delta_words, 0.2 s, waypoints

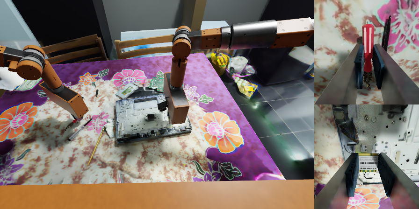R 57 485 334, -1 100 -1, -15 1 99, 26. L -327 511 353, 0 100 0, 85 0 -52, 11. Base. Head 0 52. Camera 552, 0 77 63, 100 0 0

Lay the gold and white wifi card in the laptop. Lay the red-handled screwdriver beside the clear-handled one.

R right 13 away 22 ccw 2 close 6 L close 7 B500500500 E500500
